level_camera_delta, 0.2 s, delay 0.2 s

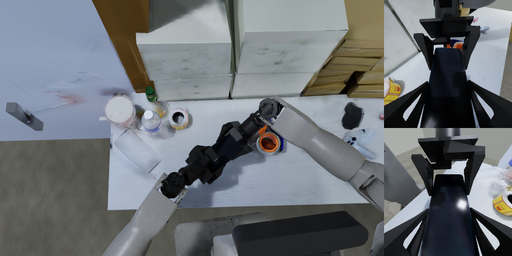R 119 1130 245, -65 54 -54, -61 5 79, 82. L 77 1126 214, 67 54 51, 61 0 -79, 81. Camera 1253, 0 96 27, 100 0 0

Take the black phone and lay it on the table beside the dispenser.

R501503499500500500459 L501500500500500500509
